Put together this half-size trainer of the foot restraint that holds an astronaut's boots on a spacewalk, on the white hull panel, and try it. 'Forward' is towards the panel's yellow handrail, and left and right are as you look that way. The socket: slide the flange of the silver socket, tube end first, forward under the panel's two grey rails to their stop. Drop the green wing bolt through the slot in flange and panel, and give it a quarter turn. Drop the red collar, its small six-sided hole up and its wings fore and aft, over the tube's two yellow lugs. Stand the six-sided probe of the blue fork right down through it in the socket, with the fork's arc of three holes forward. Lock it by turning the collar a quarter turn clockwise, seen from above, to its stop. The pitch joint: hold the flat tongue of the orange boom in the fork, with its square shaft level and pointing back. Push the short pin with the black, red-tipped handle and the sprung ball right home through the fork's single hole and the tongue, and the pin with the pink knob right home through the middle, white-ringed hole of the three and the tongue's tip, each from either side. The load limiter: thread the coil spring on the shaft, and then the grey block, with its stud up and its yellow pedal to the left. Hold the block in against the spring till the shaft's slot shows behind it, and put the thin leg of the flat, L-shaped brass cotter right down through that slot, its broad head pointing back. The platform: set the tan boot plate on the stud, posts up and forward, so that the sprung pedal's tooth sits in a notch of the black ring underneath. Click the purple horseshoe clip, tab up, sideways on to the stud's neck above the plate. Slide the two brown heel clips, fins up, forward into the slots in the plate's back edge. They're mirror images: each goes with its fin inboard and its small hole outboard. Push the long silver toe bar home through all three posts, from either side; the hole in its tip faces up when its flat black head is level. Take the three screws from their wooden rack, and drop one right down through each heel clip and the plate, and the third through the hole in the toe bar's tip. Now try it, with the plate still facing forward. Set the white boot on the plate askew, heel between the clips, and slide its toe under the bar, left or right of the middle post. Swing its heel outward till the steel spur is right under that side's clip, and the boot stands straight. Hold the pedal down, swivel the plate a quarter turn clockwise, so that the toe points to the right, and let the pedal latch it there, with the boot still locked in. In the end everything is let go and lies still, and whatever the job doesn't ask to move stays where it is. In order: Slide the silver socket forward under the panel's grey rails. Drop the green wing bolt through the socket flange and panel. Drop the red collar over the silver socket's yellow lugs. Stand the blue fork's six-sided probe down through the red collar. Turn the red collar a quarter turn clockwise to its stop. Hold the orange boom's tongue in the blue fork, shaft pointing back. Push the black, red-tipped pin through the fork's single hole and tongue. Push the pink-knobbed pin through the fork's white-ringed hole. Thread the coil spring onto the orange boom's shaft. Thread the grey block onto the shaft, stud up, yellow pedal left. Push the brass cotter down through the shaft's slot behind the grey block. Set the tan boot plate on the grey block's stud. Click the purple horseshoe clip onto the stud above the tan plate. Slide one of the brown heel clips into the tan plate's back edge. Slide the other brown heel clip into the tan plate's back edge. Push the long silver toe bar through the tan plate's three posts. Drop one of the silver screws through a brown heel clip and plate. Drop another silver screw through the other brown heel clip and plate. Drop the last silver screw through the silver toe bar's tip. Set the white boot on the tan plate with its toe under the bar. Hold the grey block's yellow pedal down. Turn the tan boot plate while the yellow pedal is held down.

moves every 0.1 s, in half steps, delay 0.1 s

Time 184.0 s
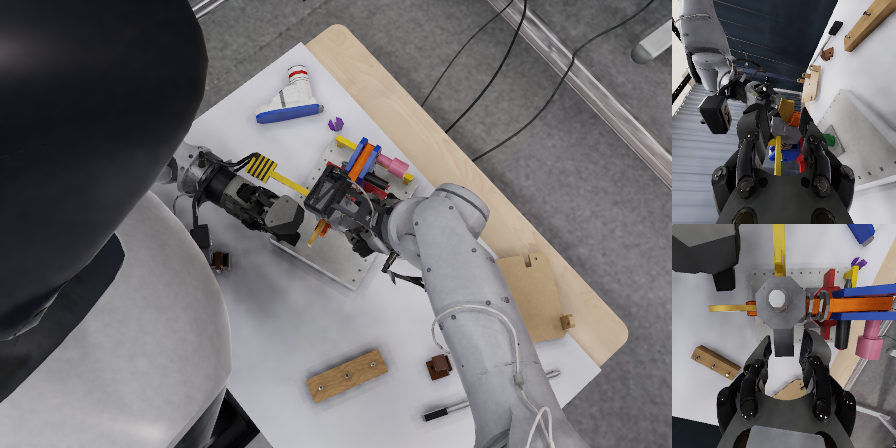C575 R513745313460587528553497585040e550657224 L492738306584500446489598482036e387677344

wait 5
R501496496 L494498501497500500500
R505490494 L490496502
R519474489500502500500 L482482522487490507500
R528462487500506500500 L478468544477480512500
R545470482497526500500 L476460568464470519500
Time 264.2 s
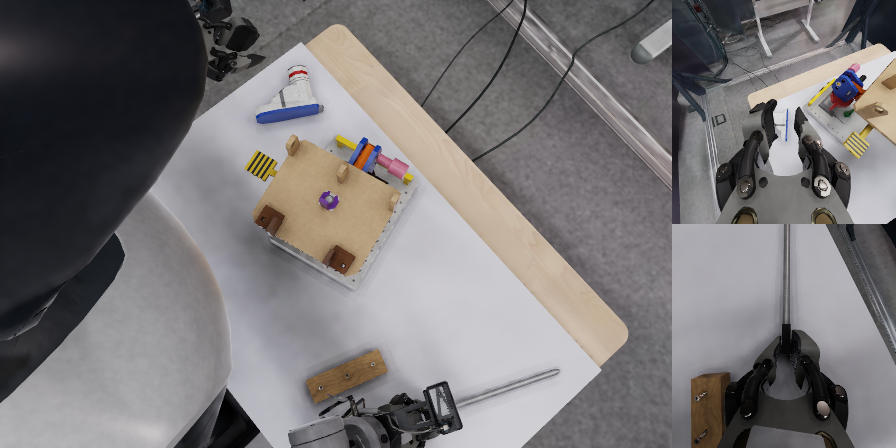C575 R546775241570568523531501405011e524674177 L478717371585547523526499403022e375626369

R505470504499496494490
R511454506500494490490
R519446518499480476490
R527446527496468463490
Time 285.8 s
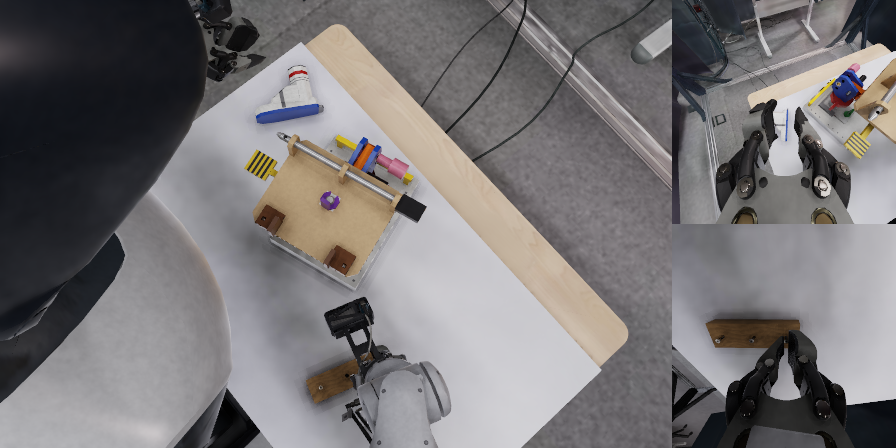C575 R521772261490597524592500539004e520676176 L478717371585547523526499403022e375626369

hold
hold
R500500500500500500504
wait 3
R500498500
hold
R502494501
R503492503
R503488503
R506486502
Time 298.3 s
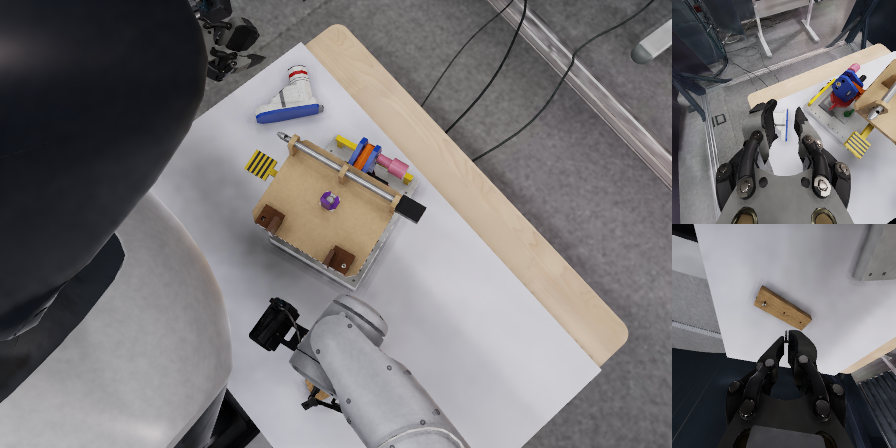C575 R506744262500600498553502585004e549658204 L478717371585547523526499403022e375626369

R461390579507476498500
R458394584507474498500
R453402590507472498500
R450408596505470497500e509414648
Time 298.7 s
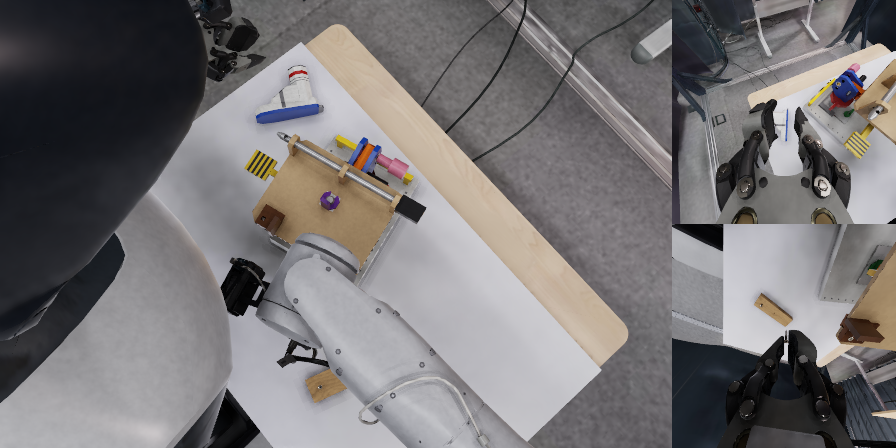C575 R496723277499600500538500593004e551653222 L478717371585547523526499403022e375626369

R451424602505468494500e489416648
R449438611508466493500
R442470607505466497500
R440494606505468497500e442468607
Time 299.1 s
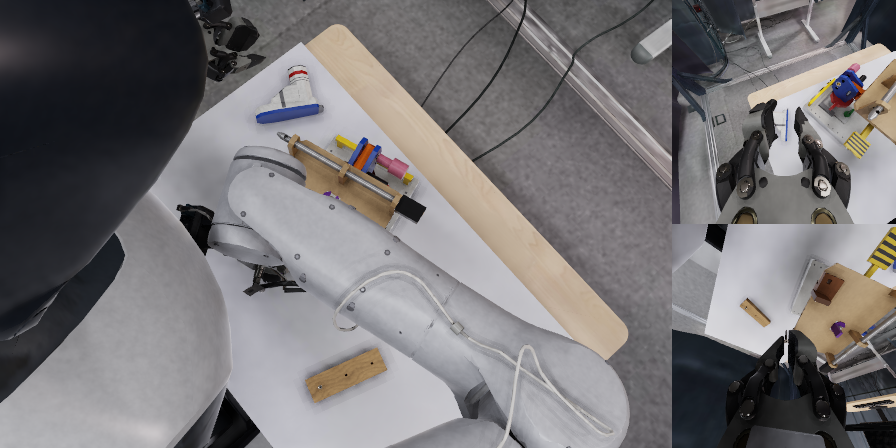C575 R487712295502600502518498598004e548642245 L478717371585547523526499403022e375626369

R451528579503476497500e450476581
R469548554503482497500
R484544523500492500500
R491528505e488480518
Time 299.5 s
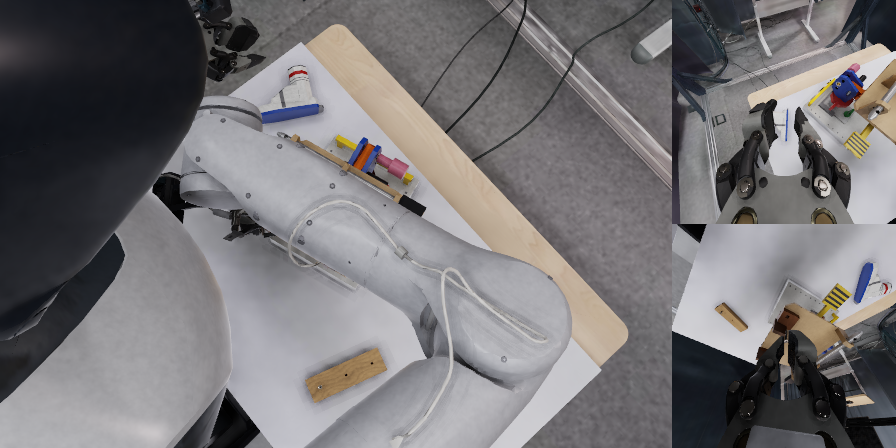C575 R479718309503600504503495600004e539639260 L478717371585547523526499403022e375626369

R496512502e494470513
R506502502
hold
hold
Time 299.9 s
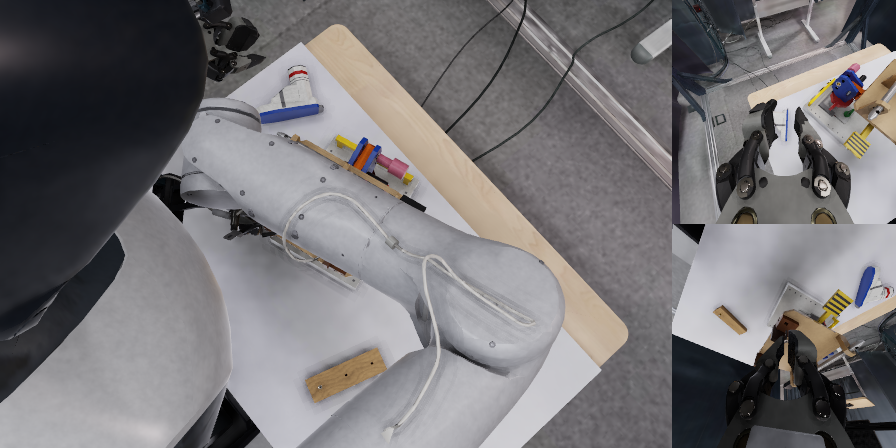C575 R479720310503600504503496600004e538637262 L478717371585547523526499403022e375626369

hold
hold
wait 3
R502504501
R500510503
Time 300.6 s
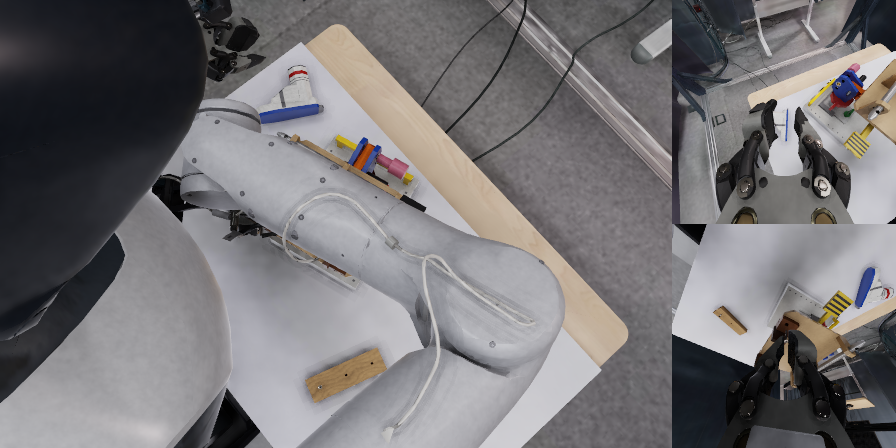C575 R478720310503600504503496600004e538637262 L478717371585547523526499403022e375626369

R500512500e491474514
R498510499e492464517
R506504502
R503506503
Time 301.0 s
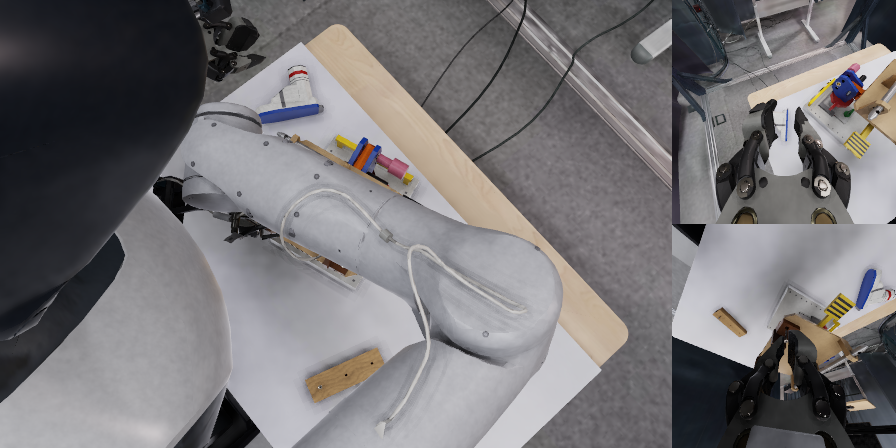C575 R478722309502600504503496600004e537633263 L478717371585547523526499403022e375626369

R500508503
R499508502e492484509
R500508500e491480511
R504506501
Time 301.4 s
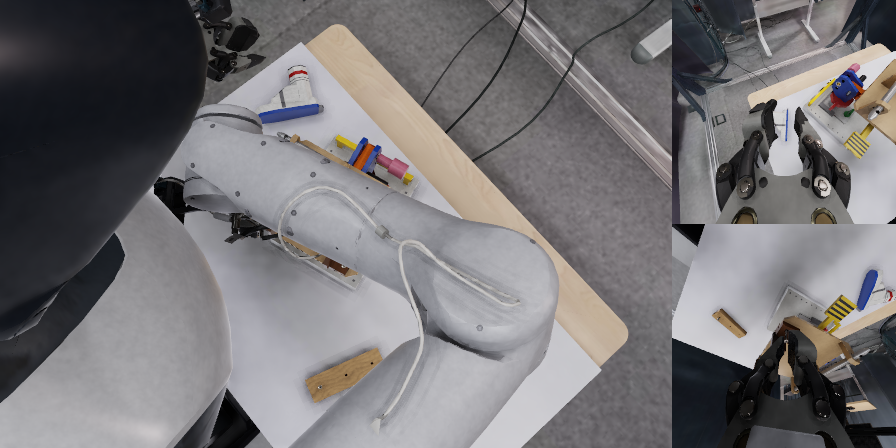C575 R478723310502600504503496600004e536632264 L478717371585547523526499403022e375626369

R503508503
R500508503
R499508502
R498508499
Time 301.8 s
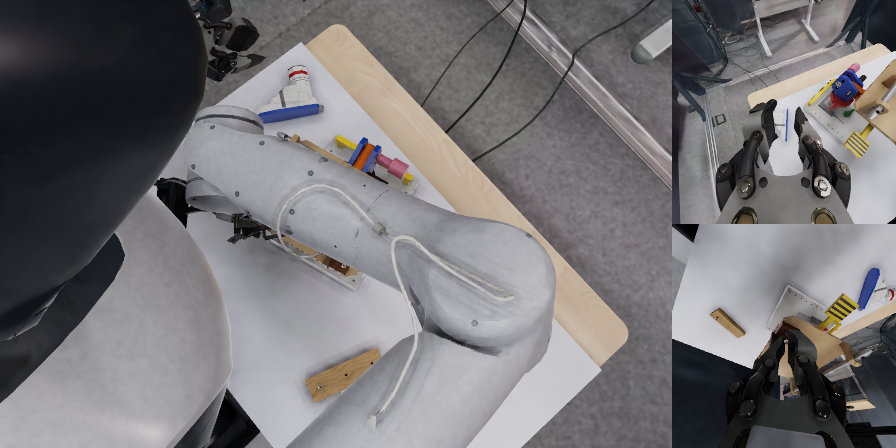C575 R479725310503600504503496600004e536631265 L478717371585547523526499403022e375626369

R498504499
hold
hold
hold
R499500502500500500514
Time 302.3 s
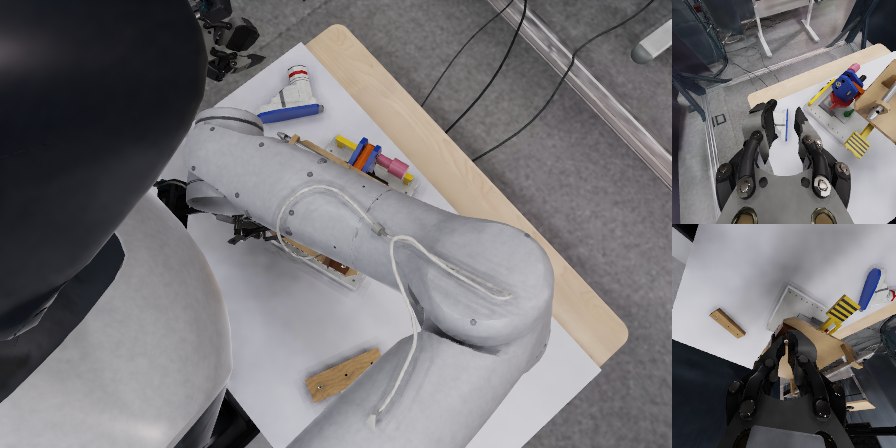C575 R479725310503600504503496600004e536632265 L478717371585547523526499403022e375626369

R499500502500500500506
hold
hold
hold
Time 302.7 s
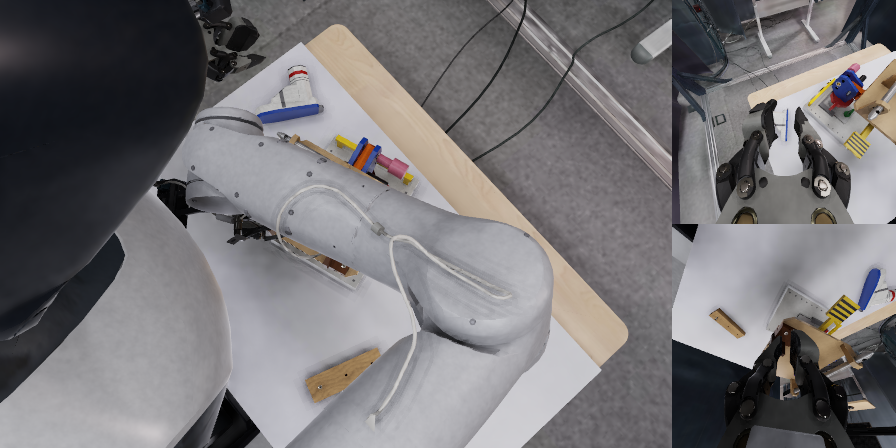C575 R479725310503600504503496600010e536631265 L478717371585547523526499403022e375626369

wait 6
R500498500
R500494500
R500482500
R503472500
R506462492501502498500
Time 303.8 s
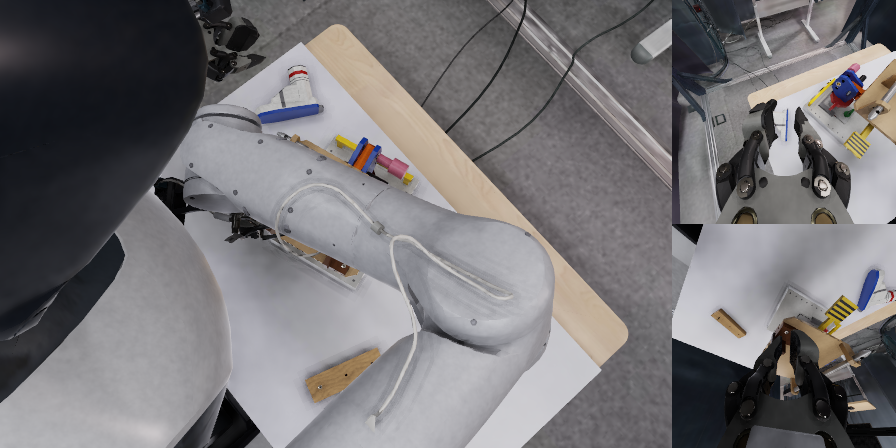C575 R478723310502600504503496600010e536630265 L478717371585547523526499403022e375626369

R508456483501504498500
R520482450500514500505e528474471
R534512420499524502505e542488454
R543548393496528502509
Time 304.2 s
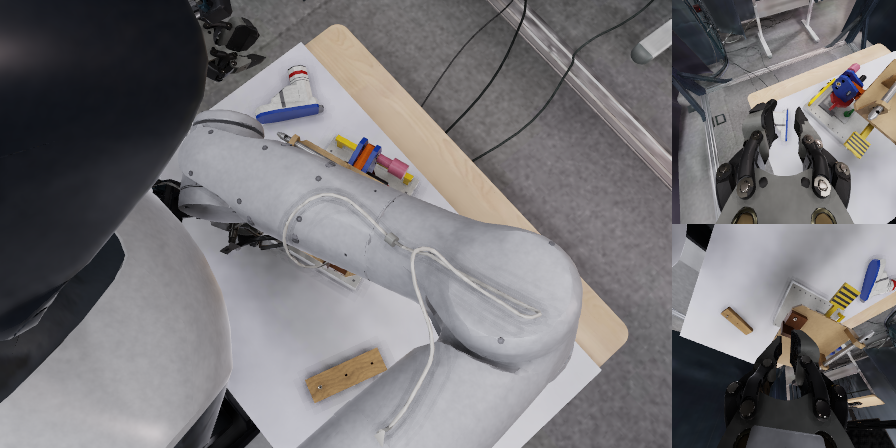C575 R481719301502600504513496599013e541627259 L478717371585547523526499403022e375626369

R543566386496532502507
R540578378495532503500
R538582379495530503500
R537586381495530503500
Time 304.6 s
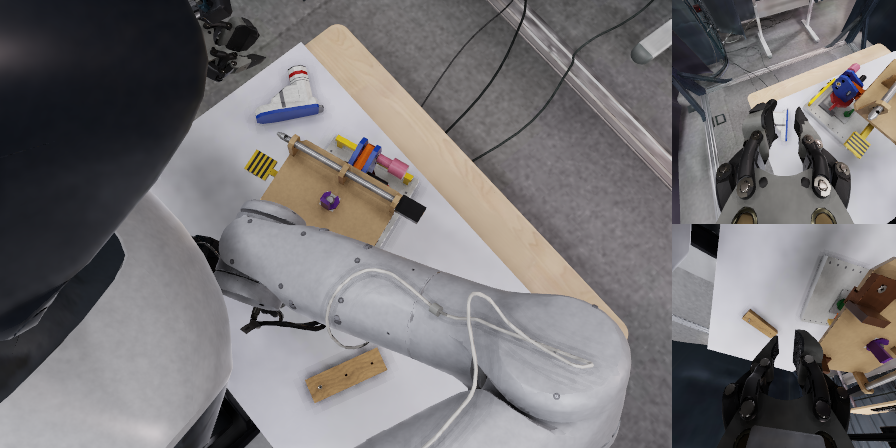C575 R489731282502600503532496595020e549632247 L478717371585547523526499403022e375626369

R536590382495530503500e528562402
R532594387495530503500e519564400
R528598389493530505500
R525592415495522503500
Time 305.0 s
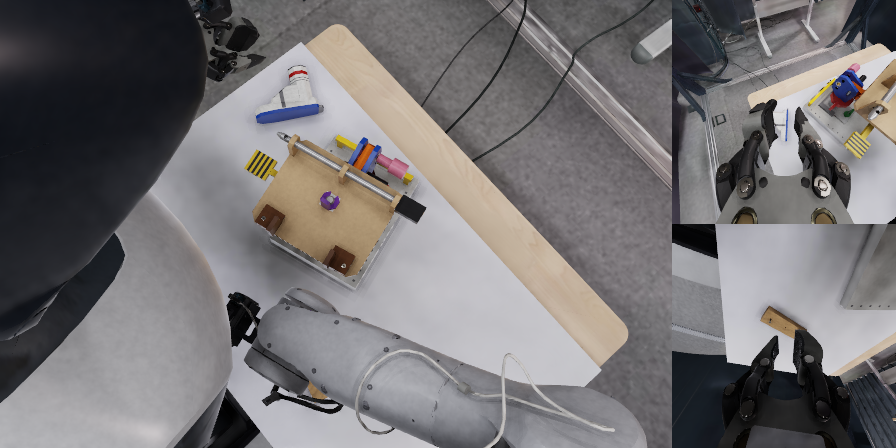C575 R497752259500600502553498585020e553644230 L478717371585547523526499403022e375626369

R519586438496516502500
R509556466497508500500
R504530483
R500512497e498512490
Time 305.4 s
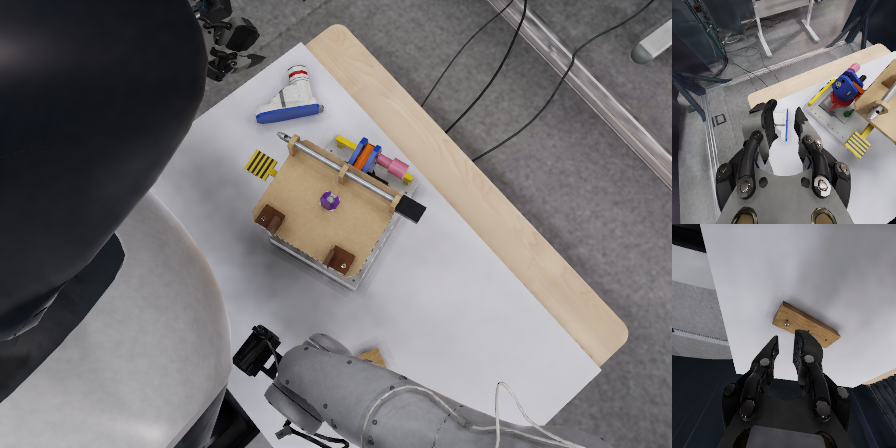C575 R499764251500600500559500581020e553650223 L478717371585547523526499403022e375626369

R500504500e498508490
hold
hold
hold
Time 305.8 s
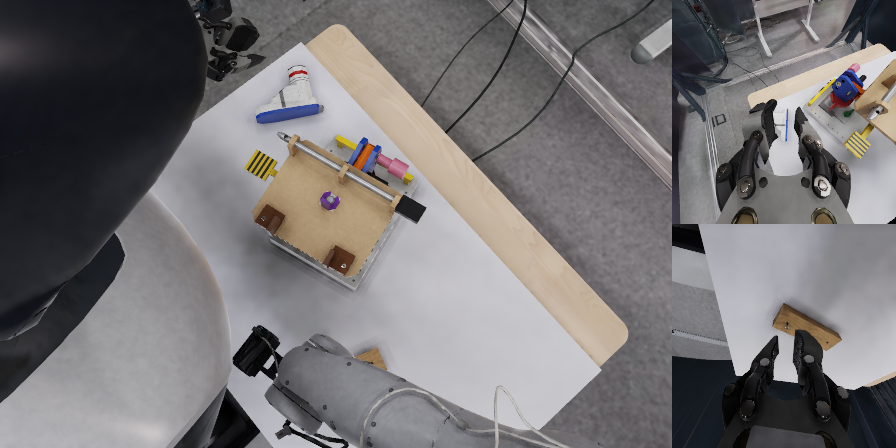C575 R499764251499600500559500581020e553651223 L478717371585547523526499403022e375626369

hold
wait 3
R500506500
R500512500
R499526502
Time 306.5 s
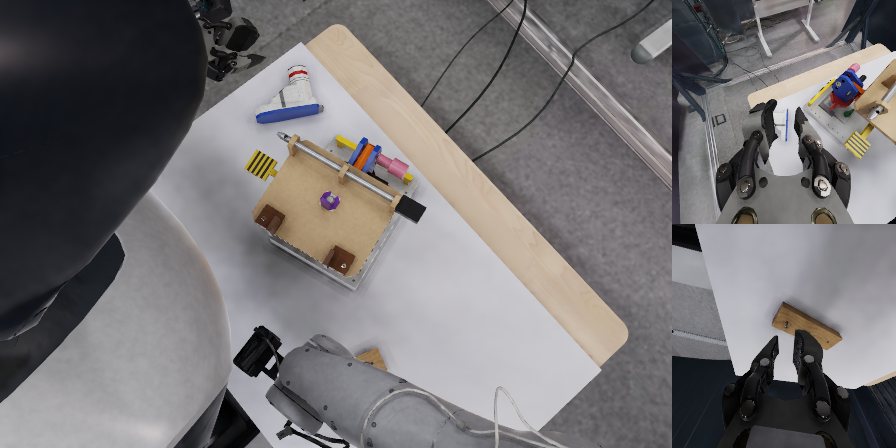C575 R500766251500600499559500581020e552652223 L478717371585547523526499403022e375626369

R497538503
R496532502
R494522501
R495510503502500501494
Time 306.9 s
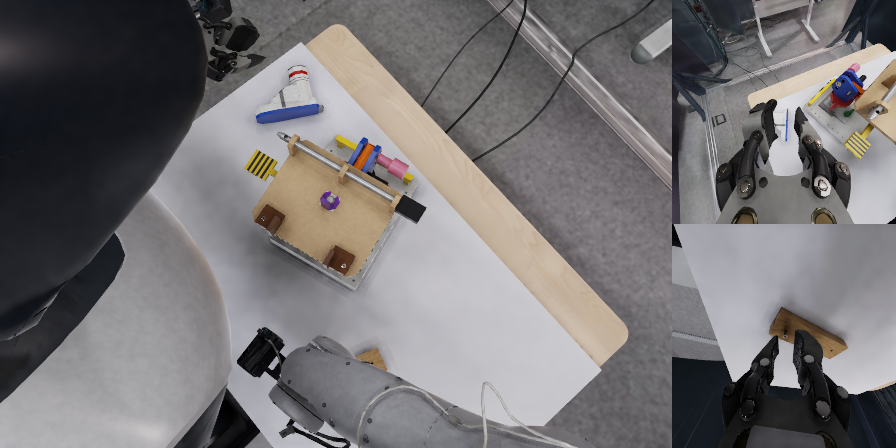C575 R500772251500600499559500581020e551655224 L478717371585547523526499403022e375626369

R496504502502500501494
R496500502502500501490
R496500502502500501492
R496500502502500501494
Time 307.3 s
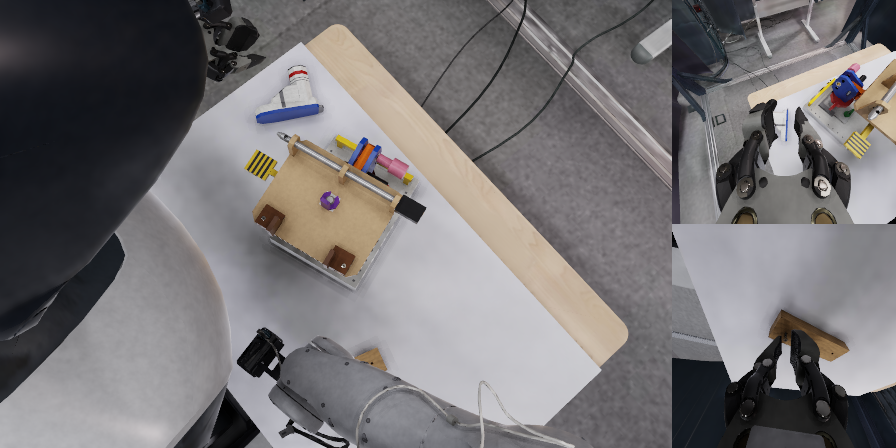C575 R500772251500600500559500581009e551655224 L478717371585547523526499403022e375626369

R496500502502500501495
hold
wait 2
R497500500500500500504
hold
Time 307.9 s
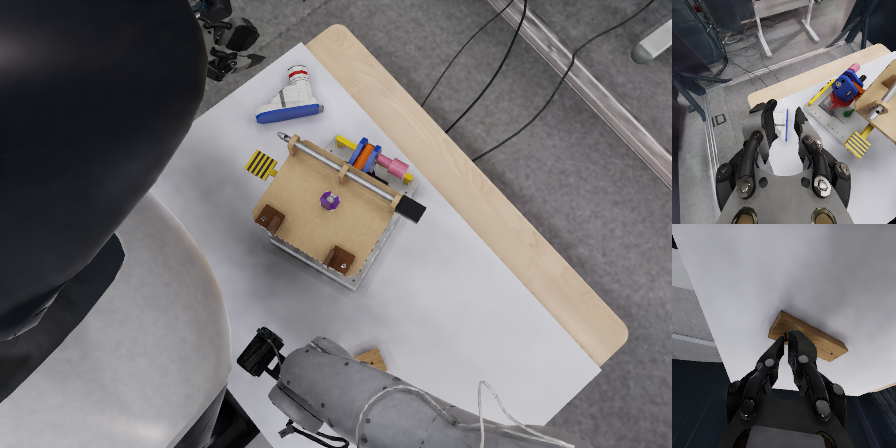C575 R500772252500600501559499581004e551656224 L478717371585547523526499403022e374626369

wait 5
L491496508
R500498500 L485494516500498500500
R500494503 L460484540502492501500
R502492504 L441474557502490501500
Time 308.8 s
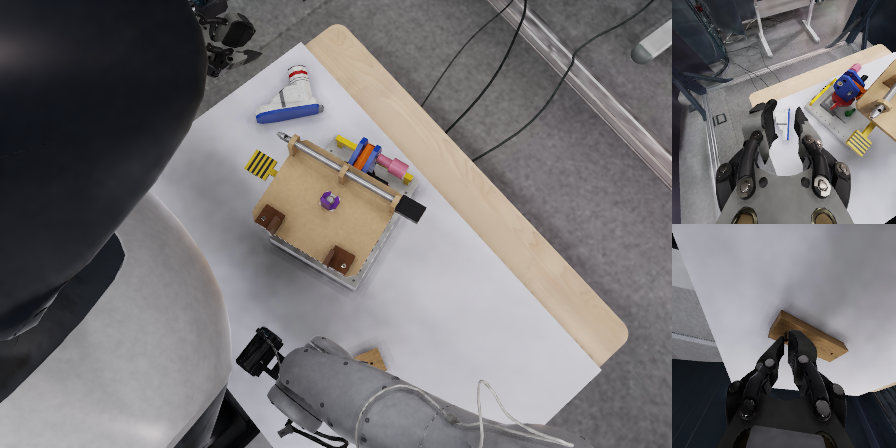C575 R499772252500600500559500581004e550655224 L475716374585547524527499404022e371625367

R502490504 L431470570502488501500
R502488504 L433468570500490500500
R502486504 L453476552501492498500
R502486504 L471484536503494500500
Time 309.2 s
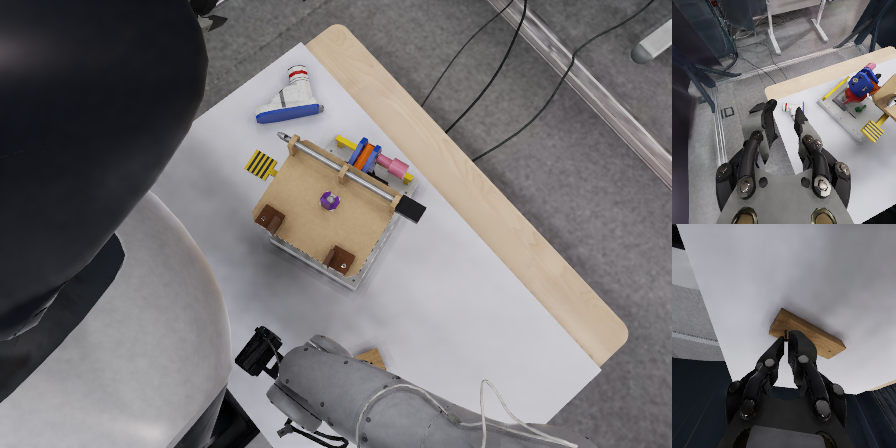C575 R499770252500600500559500581004e551654224 L463711385583548529533499406022e360620359

R502474504 L490492512
R502464507 L497496507
R501436527
R499414546
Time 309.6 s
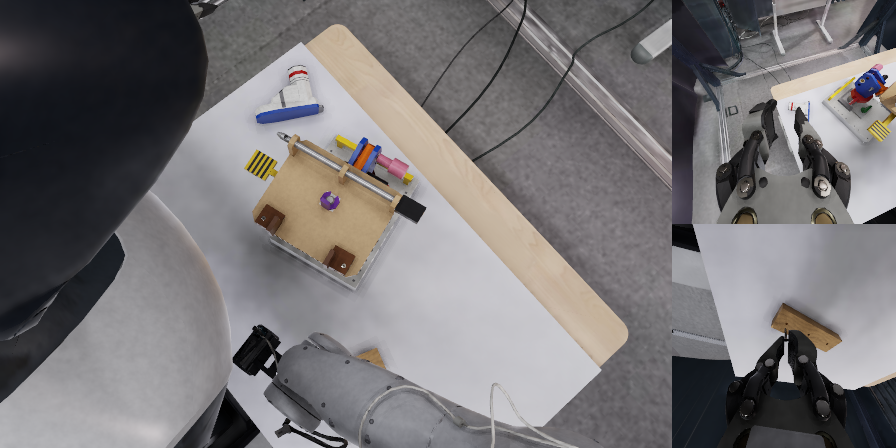C575 R499764252500600499559501581004e552651224 L460710388583547530534499406022e357620357

R494398580e511466509
R490394598506500499500e504472524
R487396615508500499500
R486402620507498498500
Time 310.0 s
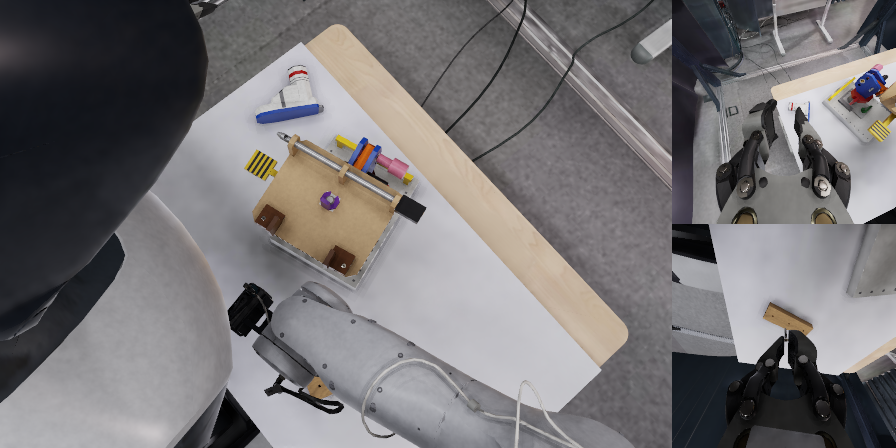C575 R497745266500600499560501580004e554645227 L460710388583547530534500406022e357620356

R485406627507498498500
R485410630507498498500
R484416631507500498500
R483420633507500498500
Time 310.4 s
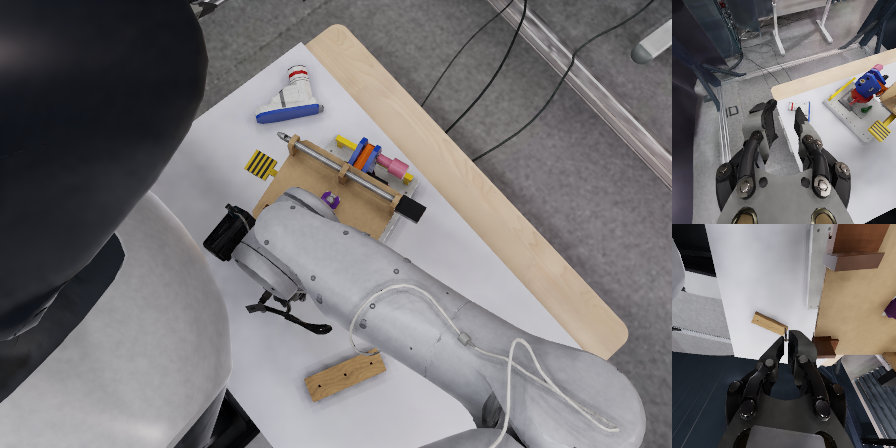C575 R494726289501600500559499581004e550638242 L460710388583547530534500406022e357620356

R482426637505500497500e454446592
R482432640505500497500e444442591
R483442645508498496500
R480454643507500498500
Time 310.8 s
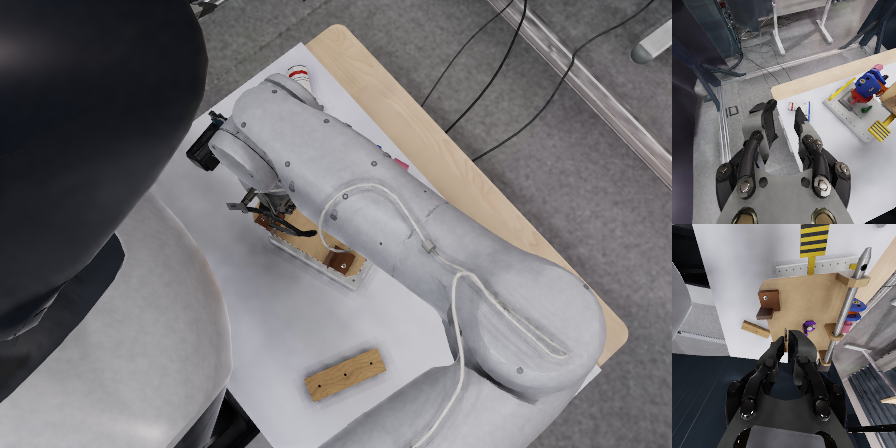C575 R490712319503600503559496581004e540630260 L460710388583547530534500406022e357620356

R481484619
R483508597e429488559
R489520555e453486536
R501516527
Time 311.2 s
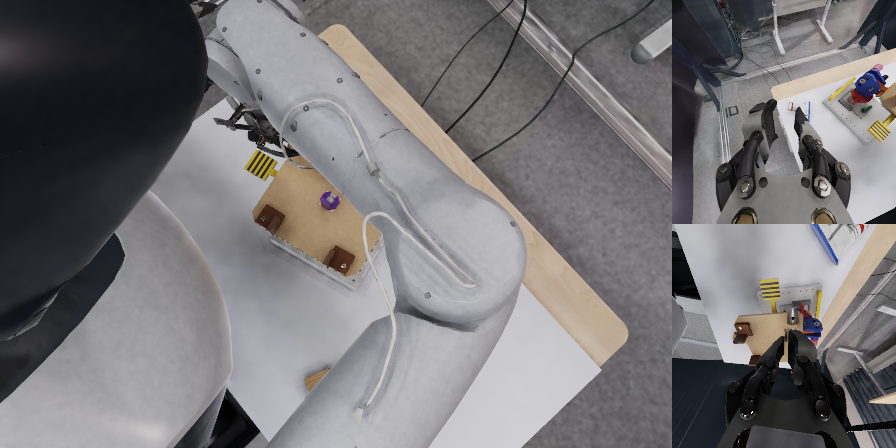C575 R487711336502600504559496580004e529628271 L460710388583547530534500406022e357620356

R502508507
R500502503
hold
R499500504
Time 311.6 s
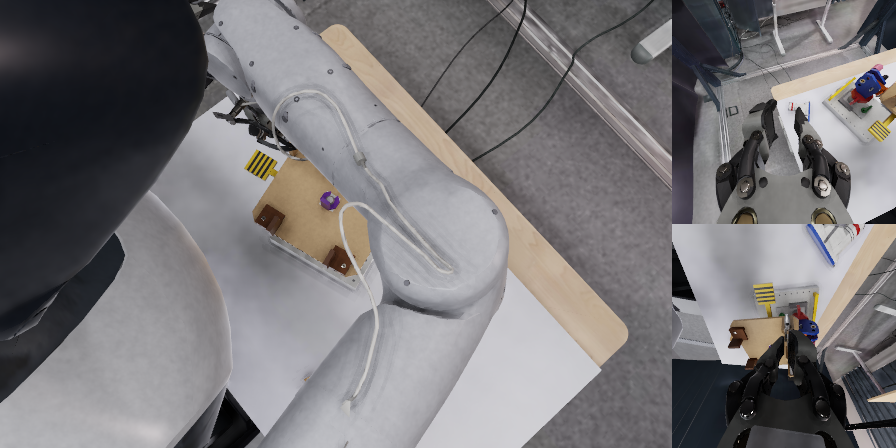C575 R487713338503600504559495580004e527628273 L460710388583547530534500406022e357620356

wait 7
R503504500504500495500
R504508498508500493500
R502508494507500495500
R505506497
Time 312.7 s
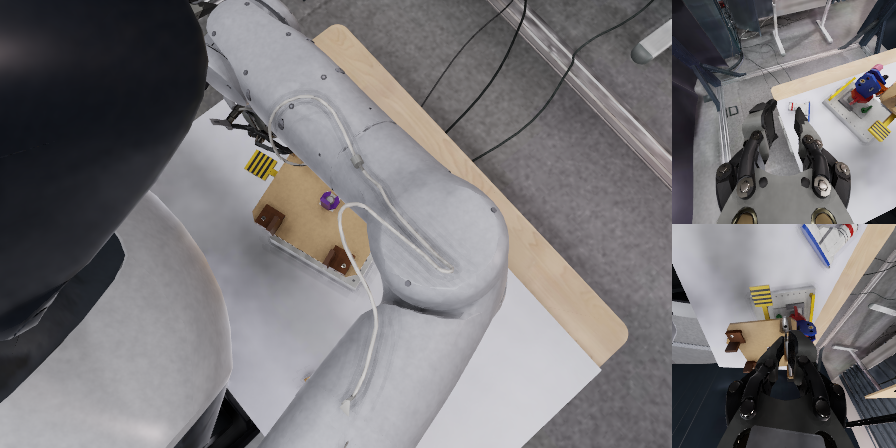C575 R487714338506600508559490580004e527628272 L460710388583547530534500406022e357620356

R504506498e499488502
R503506500e497486503
R504504501
hold
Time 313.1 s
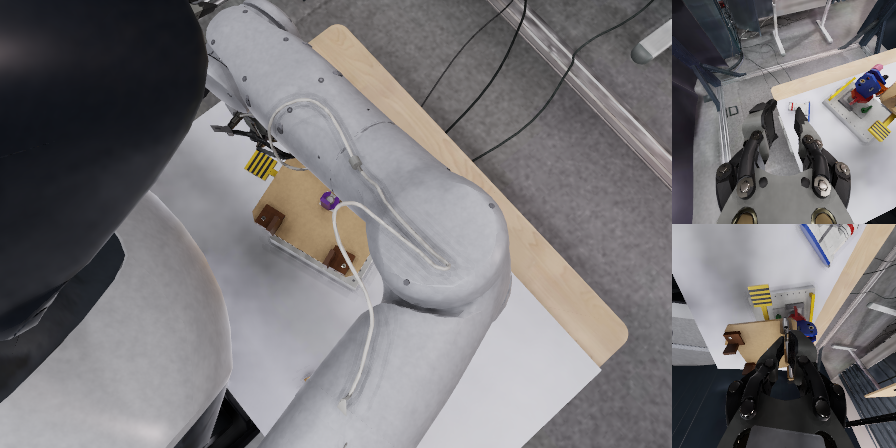C575 R487715338507599509559489580004e527626272 L460710388583547530534500406022e357620356

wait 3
R500502500
R500504500
R500506500
R500508500
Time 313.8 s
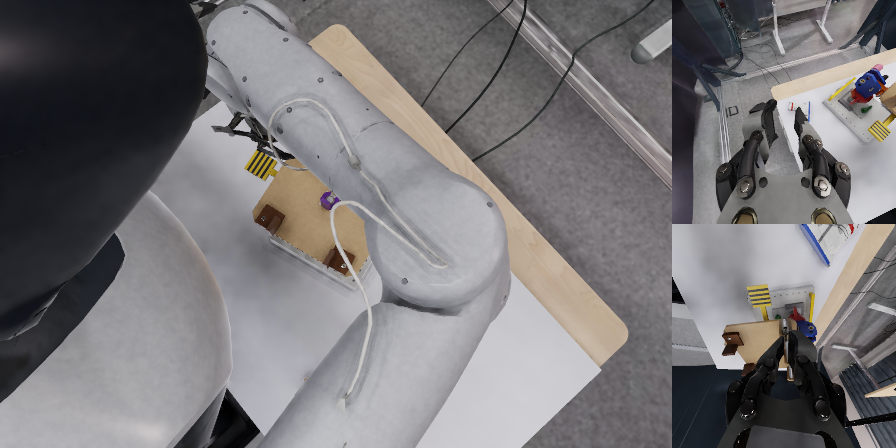C575 R488716338507599509559489580004e527626273 L460710388583547530534500406022e357620356

R500510500
R500508500
R500508500
R500508500
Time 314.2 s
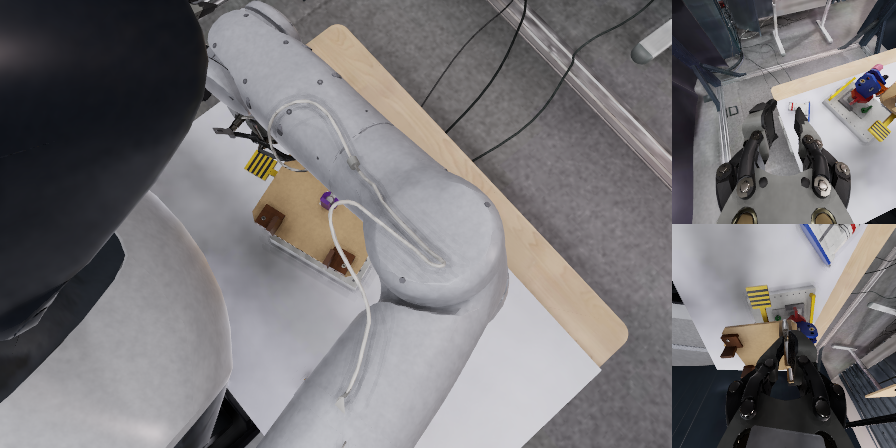C575 R488717338507599509559489580004e526627273 L460710388583547530534500406022e357620356

R500508500
R500506500
hold
hold
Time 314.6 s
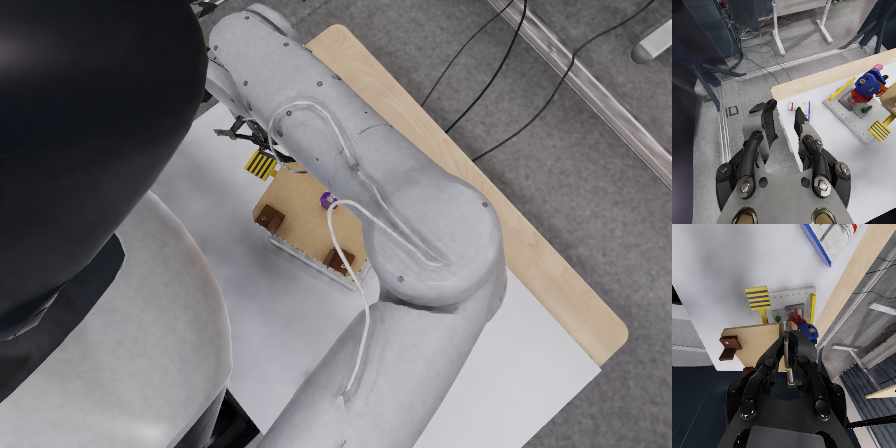C575 R488718338507599509559489580004e526628273 L460710388583547530534500406022e357620356

hold
hold
R500500500500500500514
R500500500500500500506
hold
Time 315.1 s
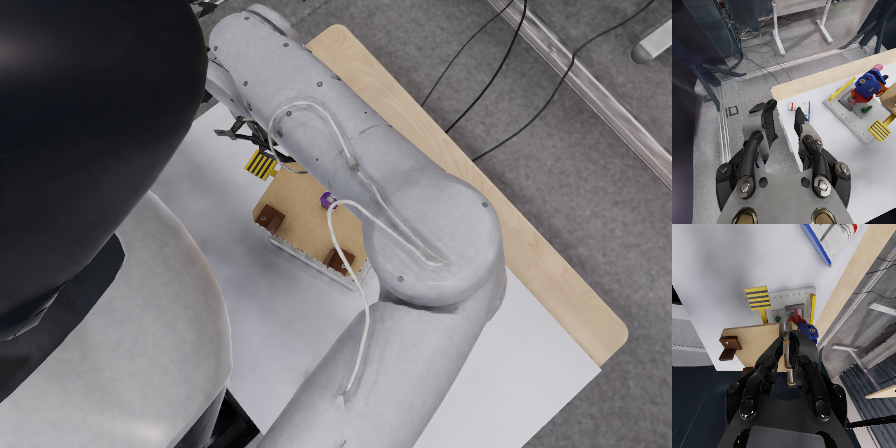C575 R488719338507599509559489580010e526628273 L460710388583547530534500406022e357620356

hold
hold
hold
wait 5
R500498500 L504498501496494502511
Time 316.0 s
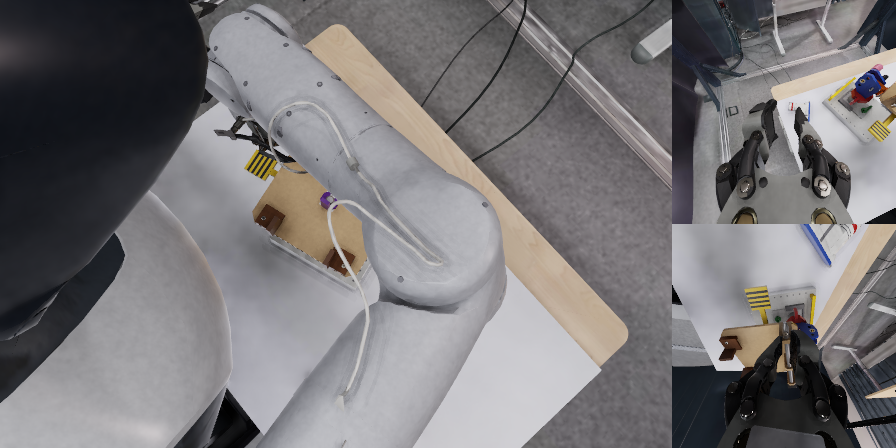C575 R488719338507599509559489580009e526628273 L460710388583547530534500406022e357620357

R500494500 L509494502495488503511
R500484500 L526498503484472507518
R498474499 L536508503472456513512
R504464495502502501500 L553524494465450515517
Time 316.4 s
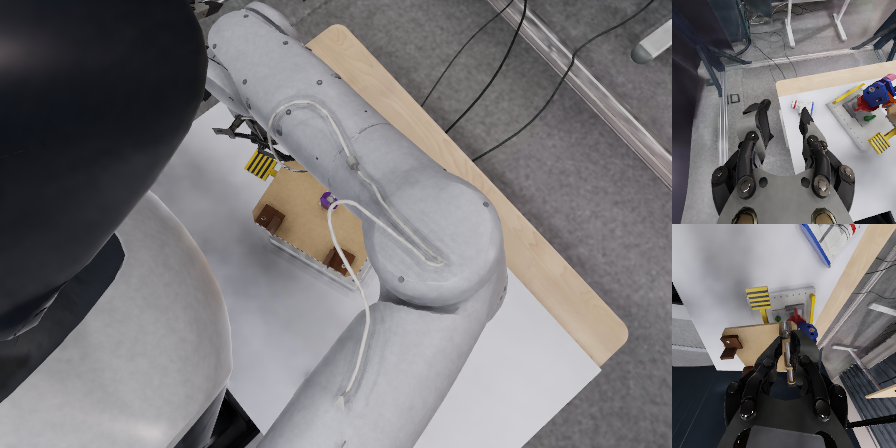C575 R487717338507599509559489580009e527627272 L462711390573555540551494414039e360620359

R506458492504504501500 L559542494463446517512
R530466473515514504500 L563562492462446518507
R549478455522524508500 L562574496464444519500
R578496435531536512500 L560592499464442519500
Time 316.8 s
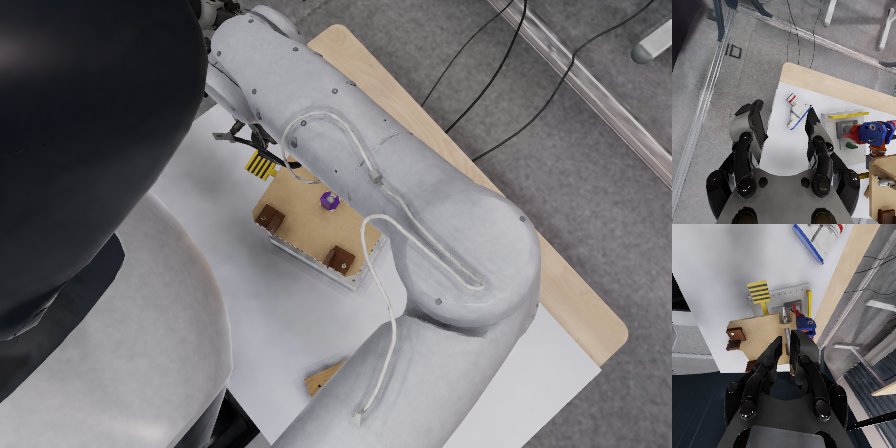C575 R490710335505599516565485574009e534624266 L471721391545576548583484447053e380625371

R590506424540544514500 L561604498462442521500e652558525
R599514410540546517500 L557610497464444519500
R597516406539546519500e576552314 L553610502468446518500
R600518406539548519500e549562303 L542616503472452516500
